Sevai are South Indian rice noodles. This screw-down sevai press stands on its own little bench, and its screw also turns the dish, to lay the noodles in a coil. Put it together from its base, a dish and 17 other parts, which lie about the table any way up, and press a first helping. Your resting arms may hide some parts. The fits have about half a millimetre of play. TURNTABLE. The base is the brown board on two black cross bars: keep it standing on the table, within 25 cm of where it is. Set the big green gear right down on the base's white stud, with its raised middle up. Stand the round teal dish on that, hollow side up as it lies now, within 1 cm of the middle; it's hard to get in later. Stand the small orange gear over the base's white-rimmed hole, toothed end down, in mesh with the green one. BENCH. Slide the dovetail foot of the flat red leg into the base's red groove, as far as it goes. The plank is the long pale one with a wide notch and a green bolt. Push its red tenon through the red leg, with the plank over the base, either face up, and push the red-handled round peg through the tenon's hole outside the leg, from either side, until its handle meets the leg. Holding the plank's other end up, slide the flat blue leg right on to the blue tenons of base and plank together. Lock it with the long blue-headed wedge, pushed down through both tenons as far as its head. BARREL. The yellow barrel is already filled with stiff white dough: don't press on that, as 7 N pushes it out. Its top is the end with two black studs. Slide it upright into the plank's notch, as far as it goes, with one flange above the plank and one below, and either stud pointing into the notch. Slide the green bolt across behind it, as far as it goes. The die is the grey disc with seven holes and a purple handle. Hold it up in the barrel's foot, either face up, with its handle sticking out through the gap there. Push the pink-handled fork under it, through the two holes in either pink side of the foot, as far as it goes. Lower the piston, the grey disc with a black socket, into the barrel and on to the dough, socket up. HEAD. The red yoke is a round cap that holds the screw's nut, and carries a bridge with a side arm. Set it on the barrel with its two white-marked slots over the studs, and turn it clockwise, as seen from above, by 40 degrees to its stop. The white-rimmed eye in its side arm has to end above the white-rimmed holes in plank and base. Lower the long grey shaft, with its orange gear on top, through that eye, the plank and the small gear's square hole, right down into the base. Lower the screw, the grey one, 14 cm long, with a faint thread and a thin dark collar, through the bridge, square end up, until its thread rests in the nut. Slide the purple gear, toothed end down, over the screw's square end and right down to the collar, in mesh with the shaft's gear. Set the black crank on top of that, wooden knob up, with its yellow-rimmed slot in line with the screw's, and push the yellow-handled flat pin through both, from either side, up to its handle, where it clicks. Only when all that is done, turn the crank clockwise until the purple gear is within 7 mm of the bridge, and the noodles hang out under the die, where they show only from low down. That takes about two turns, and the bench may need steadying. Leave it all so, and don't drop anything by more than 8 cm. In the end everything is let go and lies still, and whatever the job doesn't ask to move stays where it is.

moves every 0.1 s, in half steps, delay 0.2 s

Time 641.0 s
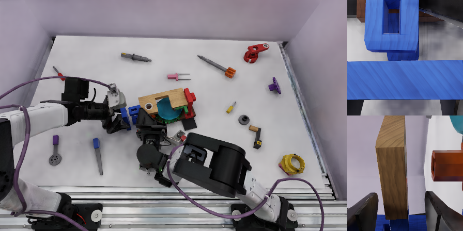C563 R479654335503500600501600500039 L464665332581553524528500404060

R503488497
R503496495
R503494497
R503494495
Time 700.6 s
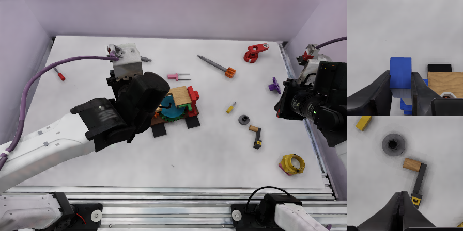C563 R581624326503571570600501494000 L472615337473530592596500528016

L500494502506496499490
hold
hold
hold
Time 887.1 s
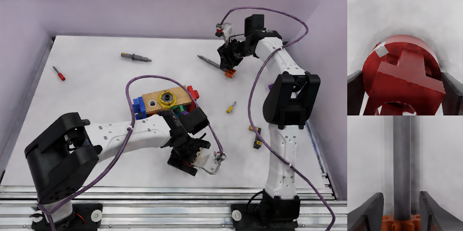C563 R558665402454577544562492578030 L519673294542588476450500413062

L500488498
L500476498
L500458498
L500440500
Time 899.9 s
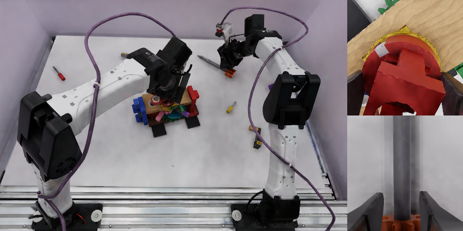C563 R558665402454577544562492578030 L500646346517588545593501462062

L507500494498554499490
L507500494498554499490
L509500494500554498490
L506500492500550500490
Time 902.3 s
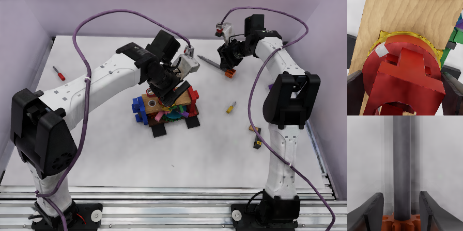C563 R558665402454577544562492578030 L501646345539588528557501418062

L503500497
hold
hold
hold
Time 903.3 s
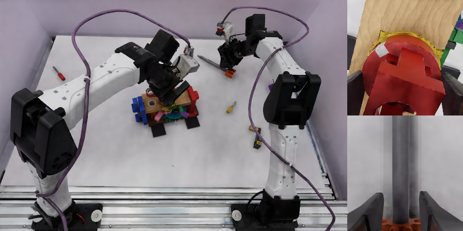C563 R558664403451574545562493578030 L501646345540588527556500417062

R495456514520500522500
R493460512520500522500
R492470510520498522500
R494478508519498520500
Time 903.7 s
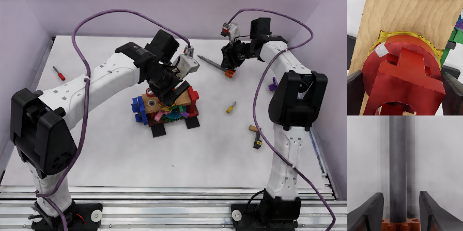C563 R559664403445569548563495578030 L501646345540588527556500417062

R498494500513498518500
R501502494508500515500
R499498494507500513500
R491494504507500511500
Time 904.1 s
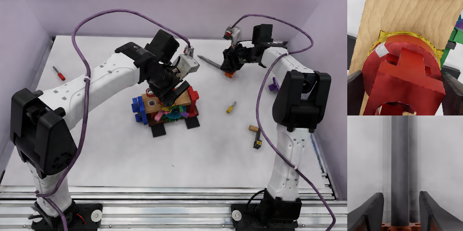C563 R559667402441563550563497578030 L501646345540588527556500417062

R483486515508500508500
R482490517506500507500
R480494517505500505500
R480500519503500505500
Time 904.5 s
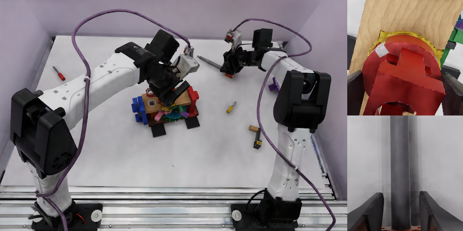C563 R559669402439561551563498578030 L501646345540588527556500417062

R478504520
R474512521
R471524515
R474526511
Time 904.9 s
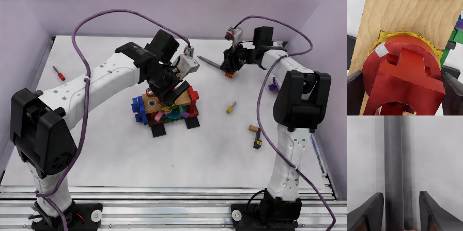C563 R559667404439559553563496577030 L501646345540588527556500417062

R479522507
R485516508
R488510509
R488510509
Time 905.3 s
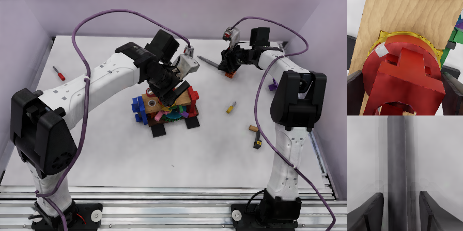C563 R557669404438559552563497578030 L501646345540588527556500417062

R489512507
R490510502
R494504501
hold
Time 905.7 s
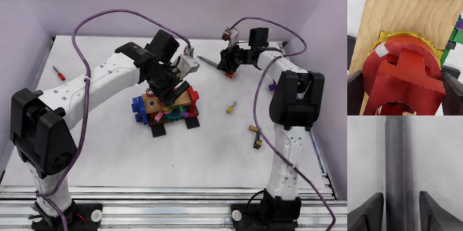C563 R556670405438559552563498577030 L501646345540588527556500417062

hold
hold
hold
R502498500500500500470
R502498500500500500470
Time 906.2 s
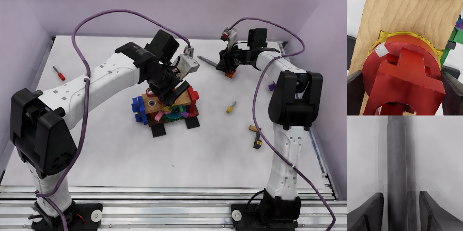C563 R555670405438559552563498577030 L501646345540588527556500417062

R502500500500500500480
R502500500500500500485
R502500500500500500485
R502500500500500500485
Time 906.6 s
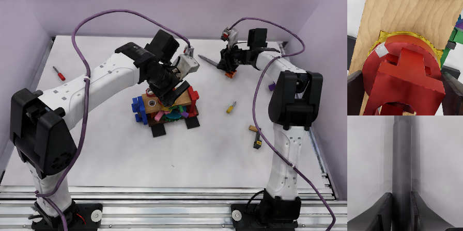C563 R555670405438559552563498577016 L501646345540588527556500417062

R502488500
R501476498
R501458498
R501442498
R501432496
R501426496
R502440491
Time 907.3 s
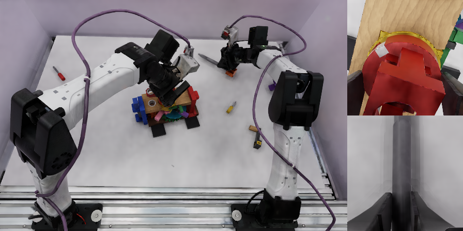C563 R555667406438559552563498577016 L501646345540588527556500417062

R501450489
R501458489
R500458492
R501456496
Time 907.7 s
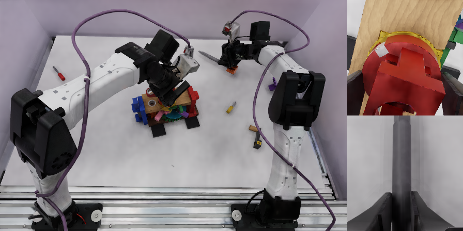C563 R555664406438559551563499578016 L501646345540588527556500417062

R501456498
R500456500508500498490
R501466504506500499490
R500486502
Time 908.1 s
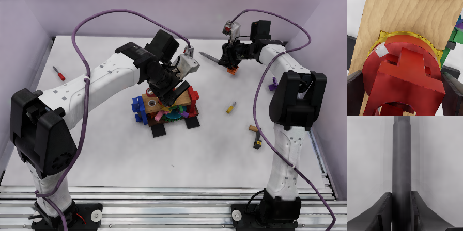C563 R555662405438560551563500578016 L501646345540588527556500417062

R500508500
R501522498
R501522498
R501522498
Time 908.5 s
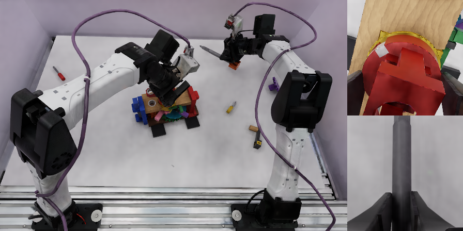C563 R555656406438558553563497577016 L501646345540588527556500417062

R501520498
R500520500
R502520500
R500518500
R500518500
R492508485487508505490
R485498471476516512490
R471470448467522518490
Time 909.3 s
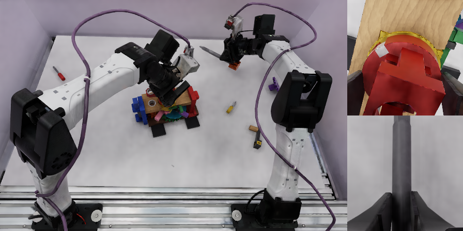C563 R555657405438558553563498577016 L501646345540588527556500417062

R459442428462526522490
R449398412460528522490
R447352410466530523490
R462364437482524517490
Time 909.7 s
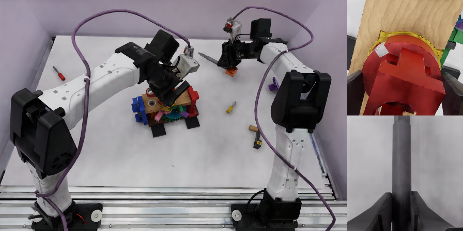C563 R552660399438563547569515571016 L501646345540588527556500417062

R468372430478526518490
R470392421469528518490
R468402403460532520490
R462388394458532521490
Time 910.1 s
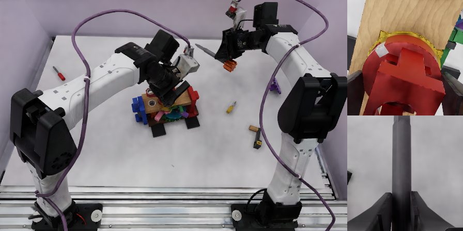C563 R545640390437561548574527562016 L501646345540588527556500417062

R459372391458534523490
R461362392460536522490
R464360398460538522490
R467356401460540522490
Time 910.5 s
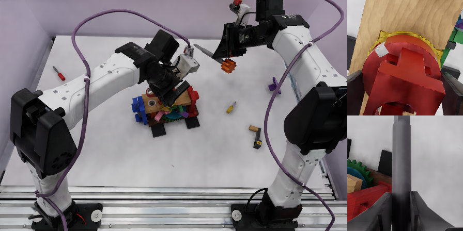C563 R540627377437564544577544545016 L501646345540588527556500417062

R466358403461540524490
R464362404461542524490
R461372411461542524490
R459380419463542526490
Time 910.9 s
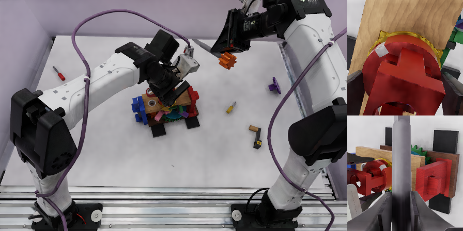C563 R534609366437565543577559524016 L501646345540588527556500417062

R457396434467540525490
R456414447469538524490
R458434463472534521490
R457452478474532521490
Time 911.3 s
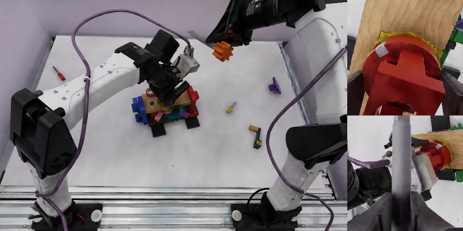C563 R526592357437564543572569503016 L501646345540588527556500417062

R455476495474532519490
R452494508471530517490
R446510515473528517490
R443518520477526516490
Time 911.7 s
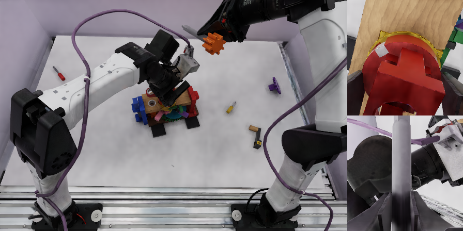C563 R519584352435562544564576487016 L501646345540588527556500417062

R448522523481524513490
R451518527486522512490
R456506529493520512490
R470508528496516509490
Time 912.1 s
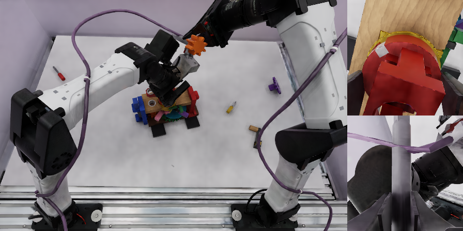C563 R511589352436565541558576470016 L501646345540588527556500417062

R481510525498512507490
R491508521499508504490
R491504515500506502490
R493502512
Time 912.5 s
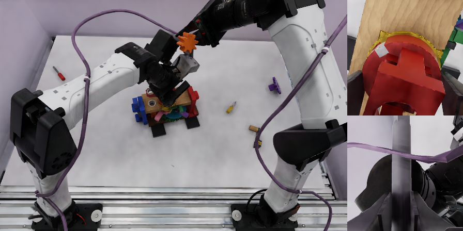C563 R507589354436564543554577465016 L501646345540588527556500417062

R493502512
R495502512
R496504509
R498506507
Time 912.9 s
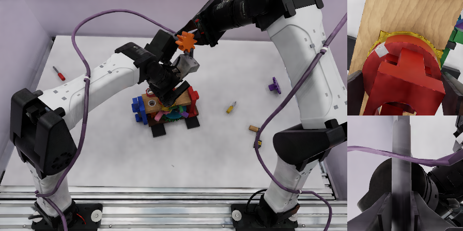C563 R507589355436563543552577464016 L501646345540588527556500417062

R499504504
hold
hold
hold
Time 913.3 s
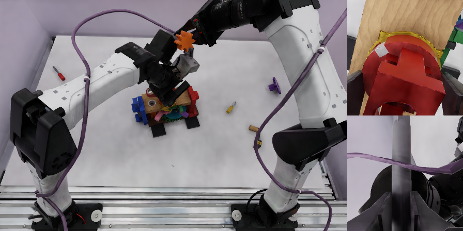C563 R506590356437563544552577464016 L501646345540588527556500417062

R501498498
R501498498
R501498496
hold
R501498498
R501498498
hold
R500500500
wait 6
L500500500500500500514
L500498500500500500513
L500498500500500500512
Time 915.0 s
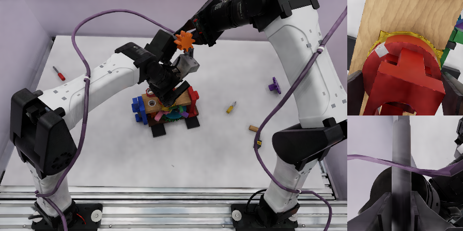C563 R506590356437563545552577464016 L501646345540588527556500417062

L501500498
L491486488496496501500
L478472479493494504500
L476458477495494503500
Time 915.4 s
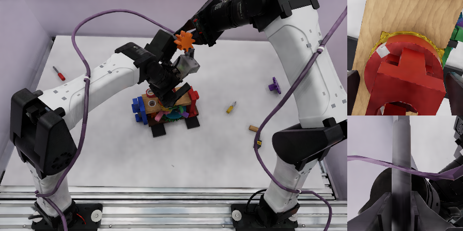C563 R506590356437563545552577464016 L500646345540588527554501416074

L475438481498494500500
L485422487505494495500
L493424496509494494500
L496438501509494494500
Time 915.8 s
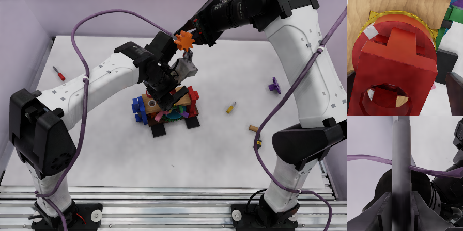C563 R506590356437563545552577464016 L498646341536591522554499416074

L497456503507494494500
L497468505505494497500
L499470504505494497500
L499470504505494497500
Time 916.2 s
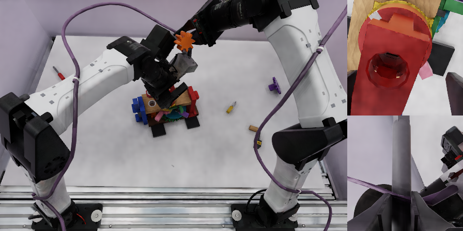C563 R506590356437563544552577464016 L497641341537590524554500416074

L499470506505494497500
L499472506505494495500
L501482504503496497500
L500496500
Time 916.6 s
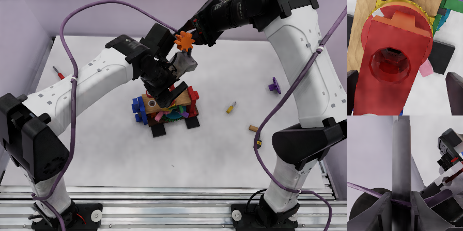C563 R506590356437563544552577464016 L497639341538589525554501416074

L500504502
L500506502
L500506502
L502506501
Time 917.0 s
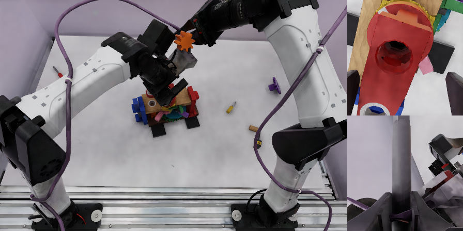C563 R506590356436563544552577464016 L497636341538588527555501417074

L502506501
L502506501
L502506501
L502506501
L502506501
R515494502 L500506502
R528488503 L500506502
R540480504 L502504501
R550478504 L500504502
R558496508494500499490 L500504502
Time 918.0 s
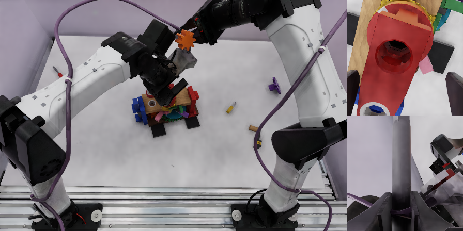C563 R507588357436563545552578465016 L497636341538589527556501417074

R562516509488498501490 L500504502
R563546513482500502490 L502504501
R561560522483500504490 L500504502
R541552515484498504490 L500504502
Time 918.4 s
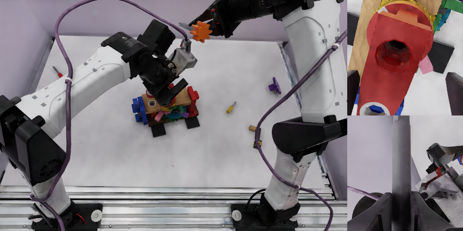C563 R517586360437562547551578465016 L497636341538588527556501417074

R532532513493498506490 L495490497
R526512512502498508490 L487472491
R516512508500496508490 L482458486
R508504500501496506490 L474450478
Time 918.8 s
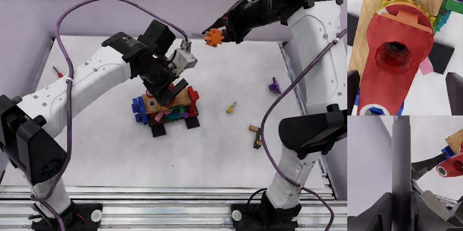C563 R526596364439567543550574456016 L497636341538588527556501417074

R503486497506496507490 L470446470504504499500
R497484495506496507490 L471438464511506495500
R494486491503496505490 L473424457525512492482
R496488491 L474414455534516487482
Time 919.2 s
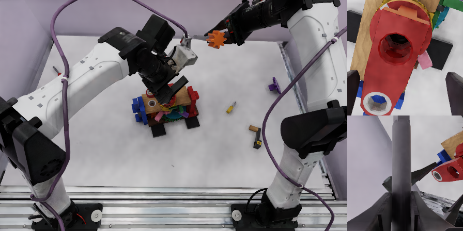C563 R528598366438567542550574455016 L496633340538588527556501417074

R498486490 L486410460544522485486
R498486490 L499412469550524484500
R500486492 L505420480552524485500
R501486494 L509426485554522487500
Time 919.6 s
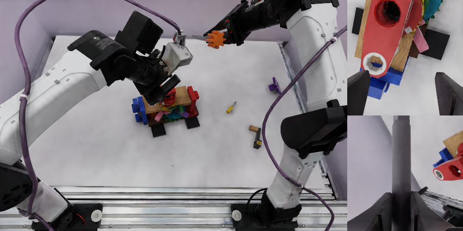C563 R527599366437566541549575456016 L493621334546581536551509415056

R501490498 L513430493556520486500
L514430497558520486500
L519428502560518483500
L520424507559516481500
